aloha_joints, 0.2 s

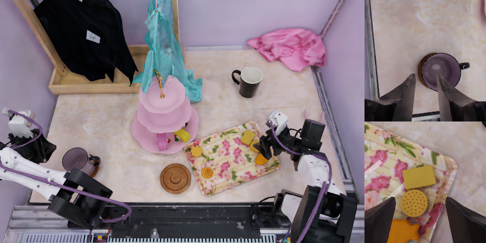R joints -18 60 20 -7 -52 -43, 256 -265 70, 65 61 -45, 70 -71 3, 69. L joints 68 62 61 -73 52 64, 175 432 206, 79 -13 -60, -11 -99 8, 29. Camera -180 -23 954, 50 4 -86, 1 -100 -5
[1.183, 1.089, 1.067, -1.268, 0.899, 1.113, 0.33, -0.322, 1.051, 0.347, -0.116, -0.905, -0.745, 0.78]

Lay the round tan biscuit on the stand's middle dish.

[1.183, 1.089, 1.067, -1.268, 0.899, 1.113, 0.34, -0.262, 1.166, 0.241, 0.181, -0.839, -0.657, 0.76]
